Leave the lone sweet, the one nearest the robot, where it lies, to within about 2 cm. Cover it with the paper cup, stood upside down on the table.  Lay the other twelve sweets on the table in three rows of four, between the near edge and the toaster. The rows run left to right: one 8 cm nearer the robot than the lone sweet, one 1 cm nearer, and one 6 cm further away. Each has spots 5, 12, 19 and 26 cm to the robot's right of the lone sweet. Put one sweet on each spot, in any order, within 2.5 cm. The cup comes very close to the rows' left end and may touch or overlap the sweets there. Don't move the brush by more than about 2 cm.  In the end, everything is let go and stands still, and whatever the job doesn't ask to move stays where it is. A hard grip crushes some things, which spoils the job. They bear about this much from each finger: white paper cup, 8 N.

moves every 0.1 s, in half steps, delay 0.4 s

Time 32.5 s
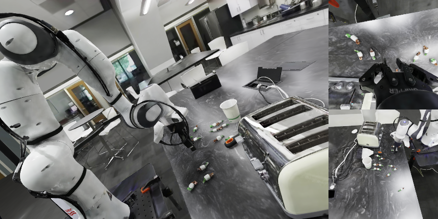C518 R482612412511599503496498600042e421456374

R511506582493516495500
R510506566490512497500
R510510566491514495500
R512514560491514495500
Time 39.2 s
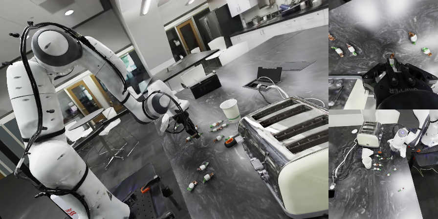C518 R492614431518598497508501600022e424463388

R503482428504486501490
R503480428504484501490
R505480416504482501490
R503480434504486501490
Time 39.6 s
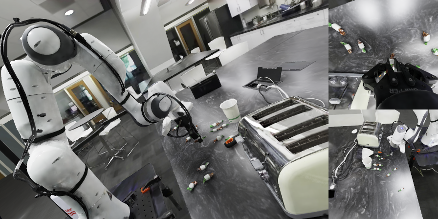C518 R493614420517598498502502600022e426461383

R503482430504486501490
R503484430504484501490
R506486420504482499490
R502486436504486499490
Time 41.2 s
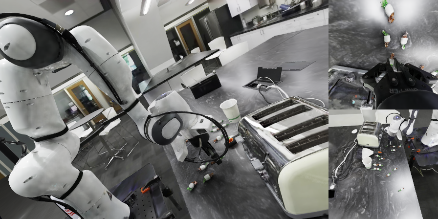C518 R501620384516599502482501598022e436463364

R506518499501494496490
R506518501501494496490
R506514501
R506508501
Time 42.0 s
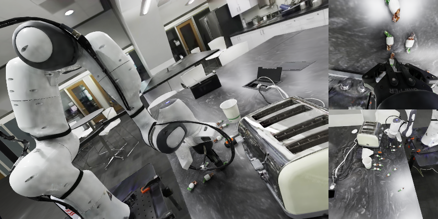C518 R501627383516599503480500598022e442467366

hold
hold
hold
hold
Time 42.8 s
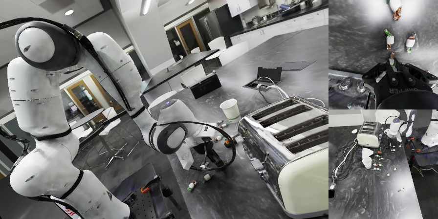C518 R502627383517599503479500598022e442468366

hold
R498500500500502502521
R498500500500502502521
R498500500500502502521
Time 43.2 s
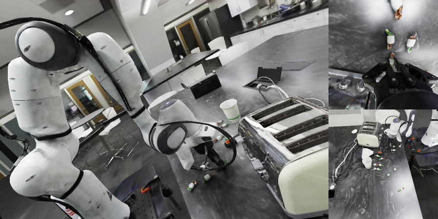C518 R502627383517598504478500597022e442468366

R498500500500502502513
hold
hold
hold
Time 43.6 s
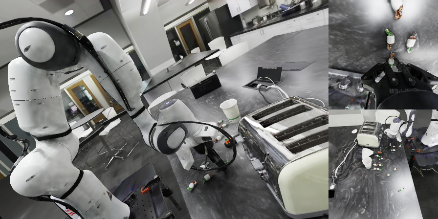C518 R502627383517598504478500597034e442468366

hold
hold
hold
hold
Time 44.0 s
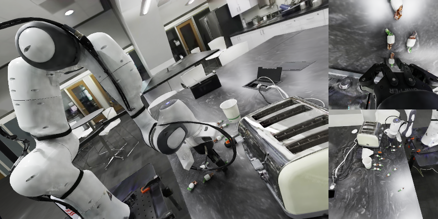C518 R502627383517598504478500598043e442468366

hold
R502466500
R502436502500498500500
R490412533500494502500
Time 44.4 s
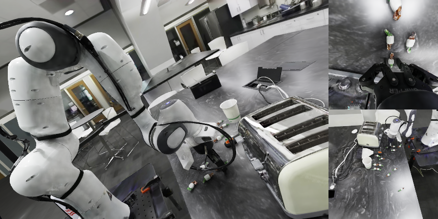C518 R502627383517599503478500598043e442468366

R478394560497490504500
R461414580495488505500
R452438587495488505500
R449462584495490505500
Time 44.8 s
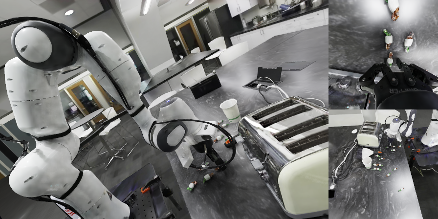C518 R502625384516599504478500598043e440466365

R451482582497492506500
R455490585497494506500
R458492587497494504500
R464492590497496504500
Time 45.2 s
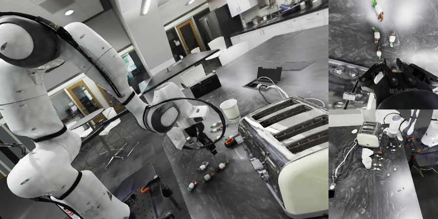C518 R499614396513599504471500596043e432460364

R468492593497496504500
R472492593496496503500
R471494595495496505500
R471498597497496506500
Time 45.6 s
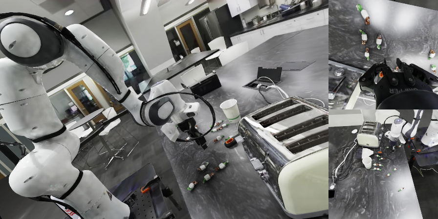C518 R492613409509600503465500594043e429459368

R473502597497496506500
R473508597497496506500
R473510599497496506500
R473512599497496506500
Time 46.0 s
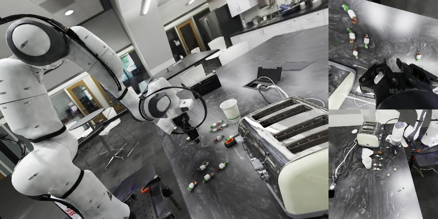C518 R487611422506600502461501592043e428459373

R476516594497496506500
R479520584
R483522570497500504500
R488522559497500504500
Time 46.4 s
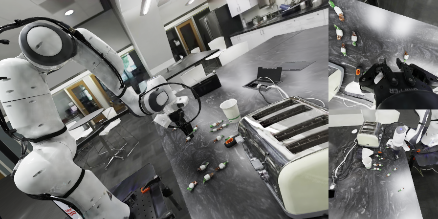C518 R481611436503600501456501590043e428460377

R493518541
R498522532
R499524526
R499524522
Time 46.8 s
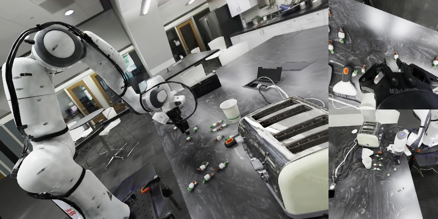C518 R477612447501600500452500588043e429463382

R499526522
R499524520
R502524518
R504524517
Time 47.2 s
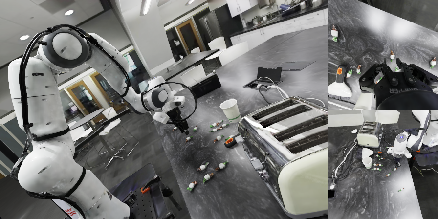C518 R476614452499600500452500588043e431465384

R506520513
R509516509
R511514506499504496500
R512512504499502494500
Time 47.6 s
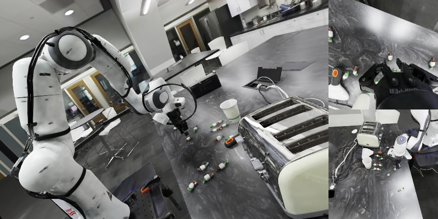C518 R475616454498600500452499588043e433467386

R510510503
R508508503
R505506505
R505506505
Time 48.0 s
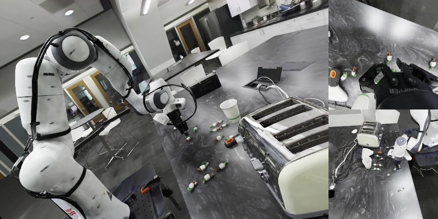C518 R475617455498600500453499588043e433468387

R505506505
R505504505
R506504503
R506504503
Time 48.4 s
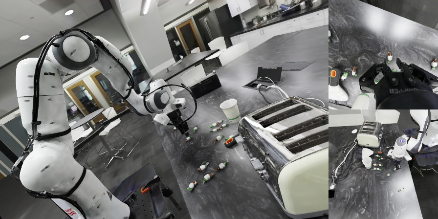C518 R475618455499600499452500588043e433468387

R503504504
R503504504
R503504504
R503504504
R503504504
R503504504
R504504503
R502504502
hold
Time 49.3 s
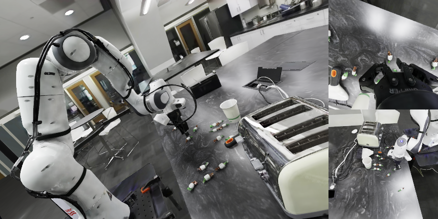C518 R475618455499600499453501588043e433468388

hold
hold
hold
R502514500
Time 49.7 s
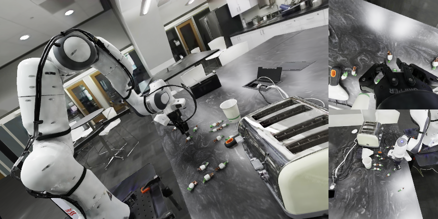C518 R476618455500600499453501588043e433469388

R502528500500498500500
R502542502
R503550504
R503546506
R503538506
R503522504500498502460
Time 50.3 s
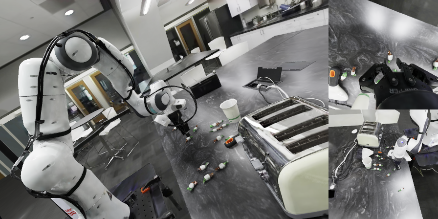C518 R476620455501600500452501588043e434470389

R503510504500498500460
R504502503500498500461
R502498502500500500471
R502498500500500500479
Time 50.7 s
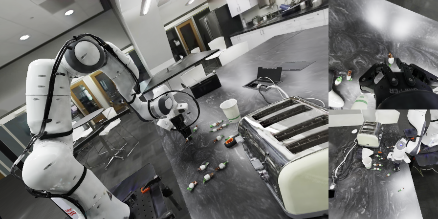C518 R476627455500600499452501588039e437474392

R500500500500500500479
R500500500500500500479
hold
hold
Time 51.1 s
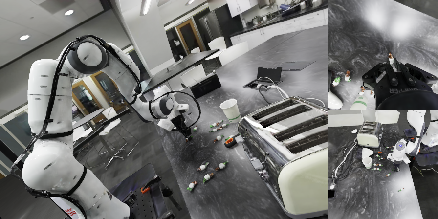C518 R476627456500600500452501588021e437474392

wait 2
R499466494
R499430490
R497406449500504500490
R488390406500508502490
R478412372497506504490
R472436357495504505490
R468460361495504505490
R467474395497502506490
R468480403499502504490
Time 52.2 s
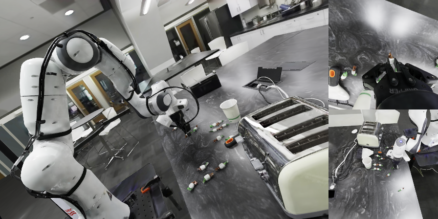C518 R479619453502600502455499589021e434469387

R472482406502502502490
R473482396502502502490
R477482410
R480480407502502500490
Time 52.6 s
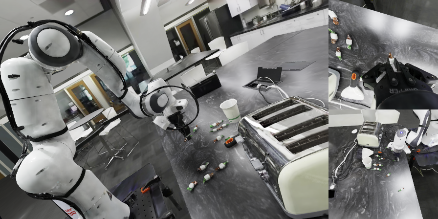C518 R478614436501600499458501591021e429462379

R480480405502502500490
R480480394502504500490
R479482411
R480482407500502498490
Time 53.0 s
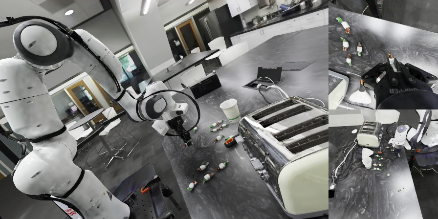C518 R477614424500600499460501592021e427459374

R480482405500502498490
R480482394500504500490
R484482407
R484484403
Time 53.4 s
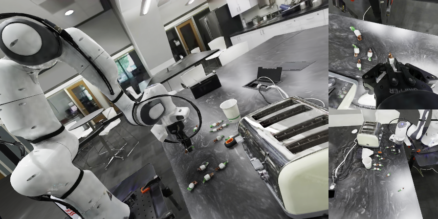C518 R476614412499600500463500593021e424457370

R485484401500502498490
R482486393
R484486407500502498490
R482486405500502498490
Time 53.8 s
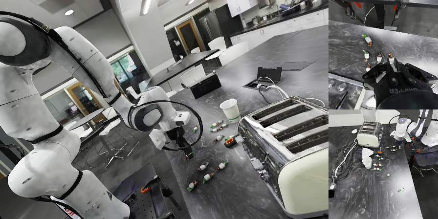C518 R475614400499600500466500594021e422455366

R482486403500504498490
R482486393
R484486409
R484496409498502498490
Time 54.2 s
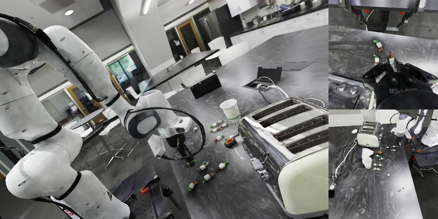C518 R474614387499600500468500595021e420453362

R482506409498504498490
R480512405
R482512421
R484526439500500500490
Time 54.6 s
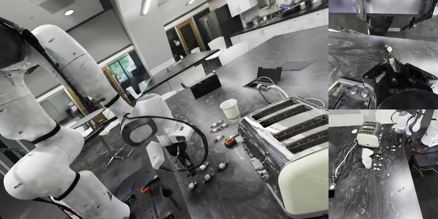C518 R474614375499600500471500596021e418453359

R485536458
R486544468
R487544474
R490536485
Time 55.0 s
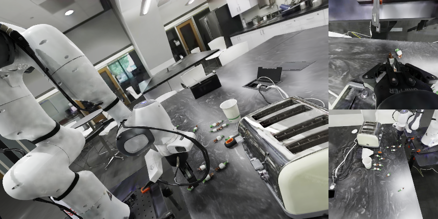C518 R473616362500600499475501597021e420453356

R495530491
R499524496
R500522498
R498522498
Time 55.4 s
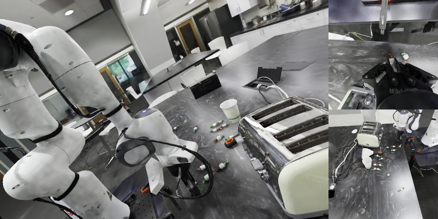C518 R472620358500600500475500597021e425455354

R498522498
R498522498
R498516498
R498510498
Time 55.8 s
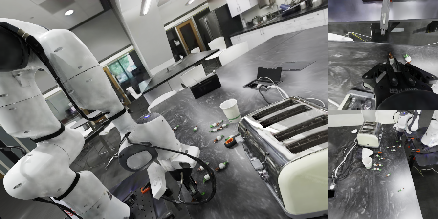C518 R471624358500600500475500597021e430458354

R498504498
hold
hold
hold
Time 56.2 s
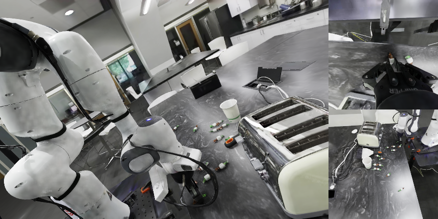C518 R471627358500600500474500597021e433460355

R498500500500500500522
R498500500500500500522
R498500500500500500521
R498500500500500500513
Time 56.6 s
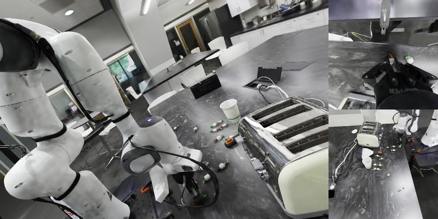C518 R472627358500600500474500597021e434460355

hold
hold
hold
hold
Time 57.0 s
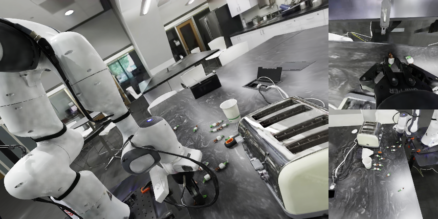C518 R472627358500600500474500597040e433460355

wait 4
R500466502
R501434506
R519410537500498500500
R534392561500496502500
R541408572
R546434577
R545460574497498504500
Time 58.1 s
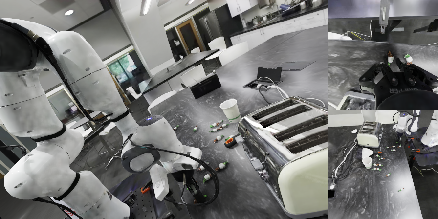C518 R473625359500600500474500596042e431459355

R531480555
R533490559
R538496567497500506500
R546500579497500506500
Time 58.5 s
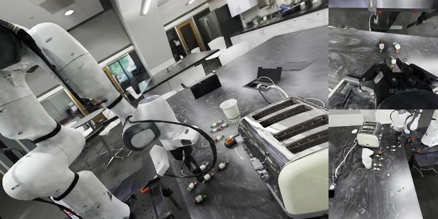C518 R480614370502600501471500596042e421453357

R536502563499500506500
R540502566499500506500
R542504566497500506500
R548502577497500508500
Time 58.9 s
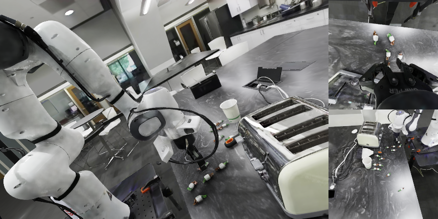C518 R485612379503600501470500595042e421454359

R538502563497500508500
R540502566497500506500
R544504568497500506500
R548502577497500506500
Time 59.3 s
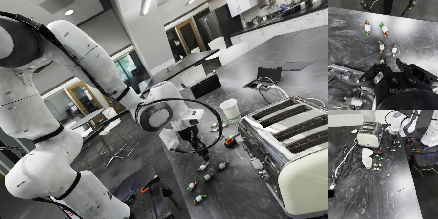C518 R492612390503600501469500595042e426456362

R538502562497500506500
R542504564497500506500
R544504568495500505500
R550504577495498505500
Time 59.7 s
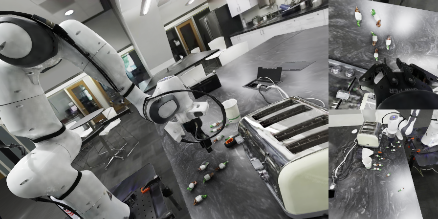C518 R498612400503600501468500595042e430459365

R540504562495500505500
R539508560497500506500
R537512553495500505500
R536512549495500505500
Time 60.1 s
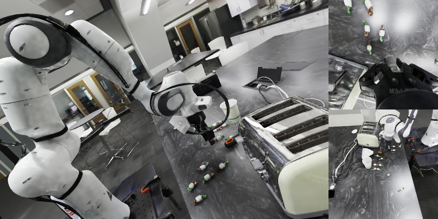C518 R503612409503600501467500594042e434462368

R534512547495500505500
R526510534495502505500
R521514525495502505500
R516516516495502505500
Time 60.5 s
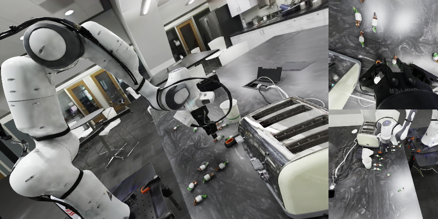C518 R509613419502600502465499594042e438466372

R515516512495502505500
R513516510496502503500
R511514509496504503500
R511514511496504503500
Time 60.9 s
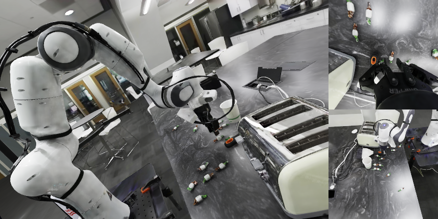C518 R512614424502600502465499594042e441469374

R510512513496502503500
R509510509496502503500
R507506505496502503500
R506502501496502503500
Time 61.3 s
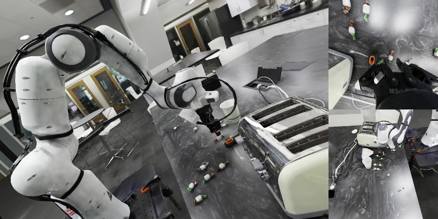C518 R513617425501600502465499594042e444471375

R506498499496502503500
R504496499496502503500
R502496498496502503500
R502496498496502503500
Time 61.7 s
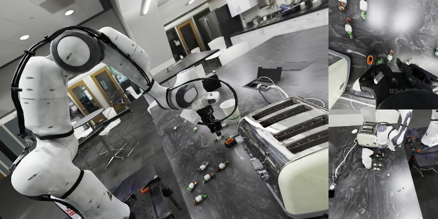C518 R514619427501600502465499594042e445473376

R502498498496502503500
R502498498496502503500
R502498498496502503500
R502498498496502503500
R502496498496502503500
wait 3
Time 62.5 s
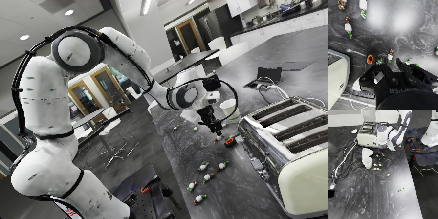C518 R514619427501600502465499594042e445473376

hold
hold
hold
hold
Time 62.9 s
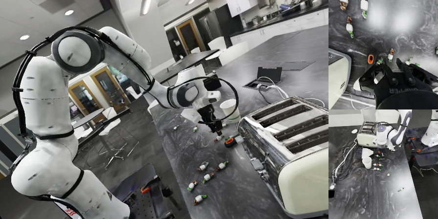C518 R515618426500600501465500594042e445473376

hold
R500514502500506500500
R501530504500512500500
R503542506500512500500
